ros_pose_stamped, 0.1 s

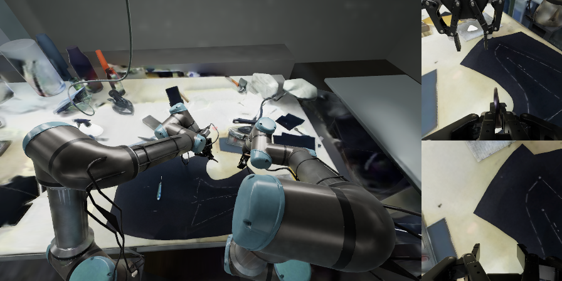R 463 -237 111, 11 19 -98, -89 46 -1, 62. L 503 -77 117, -33 -46 -82, -83 56 2, 10. Camera -51 -59 907, 65 -3 -76, -6 -100 -1
right_pose: {position: {x: 0.4626, y: -0.2368, z: 0.1109}, orientation: {x: -0.519, y: 0.848, z: 0.053, w: 0.096}}
right_gripper: {position: 0.0621}
left_pose: {position: {x: 0.5031, y: -0.0772, z: 0.1167}, orientation: {x: 0.451, y: -0.842, z: 0.133, w: 0.265}}
left_gripper: {position: 0.0104}

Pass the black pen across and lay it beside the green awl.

right_pose: {position: {x: 0.4890, y: -0.3383, z: 0.0982}, orientation: {x: -0.578, y: 0.812, z: 0.038, w: 0.065}}
right_gripper: {position: 0.0876}
left_pose: {position: {x: 0.4802, y: 0.0273, z: 0.1061}, orientation: {x: 0.328, y: -0.884, z: 0.099, w: 0.317}}
left_gripper: {position: 0.0003}
